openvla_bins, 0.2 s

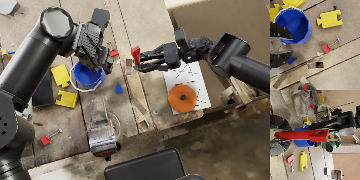R 6 -96 844, -94 19 29, -8 -93 36, 21. L -122 -75 827, 0 23 97, 98 19 -4, 31. Camera 890, 0 -25 -97

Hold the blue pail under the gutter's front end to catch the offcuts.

128 128 128 128 128 128 0 126 128 129 126 129 127 74
